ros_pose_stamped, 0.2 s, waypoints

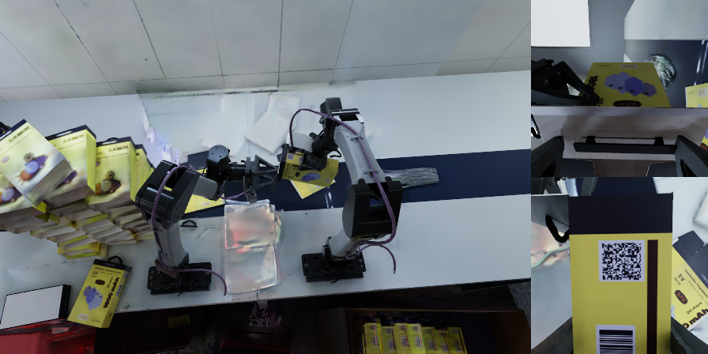R 294 -171 202, 9 42 -90, 97 -26 -3, 44. L 271 -72 170, -13 -99 -5, -2 6 -100, 72. Camera -145 -22 968, 46 -3 -89, -8 -100 -1
right_pose: {position: {x: 0.2944, y: -0.1706, z: 0.2016}, orientation: {x: -0.776, y: -0.591, z: -0.166, w: 0.145}}
right_gripper: {position: 0.0440}
left_pose: {position: {x: 0.2712, y: -0.0720, z: 0.1703}, orientation: {x: -0.037, y: -0.725, z: 0.686, w: 0.053}}
left_gripper: {position: 0.0717}

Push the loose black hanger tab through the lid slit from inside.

right_pose: {position: {x: 0.2943, y: -0.1706, z: 0.2015}, orientation: {x: -0.776, y: -0.591, z: -0.166, w: 0.145}}
right_gripper: {position: 0.0334}
left_pose: {position: {x: 0.2712, y: -0.0720, z: 0.1703}, orientation: {x: -0.038, y: -0.724, z: 0.686, w: 0.053}}
left_gripper: {position: 0.0730}
